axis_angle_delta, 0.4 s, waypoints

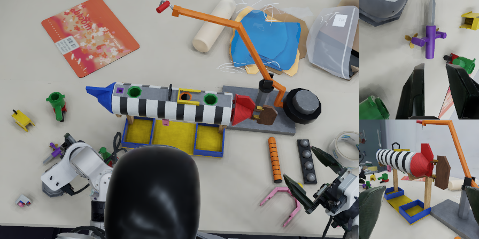R 207 -258 191, 68 70 21, 71 -70 0, 81. L 290 253 55, 49 51 -70, 43 56 71, 21. Camera -101 -28 893, 50 1 -87, 3 -100 0

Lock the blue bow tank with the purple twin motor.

right position: 0.0 0.0 0.0; rotation: -0.01 -0.97 0.24 0.1; gripper: 8.2
left position: 0.2 -0.7 0.0; rotation: -0.02 0.35 -0.94 1.6; gripper: 2.1
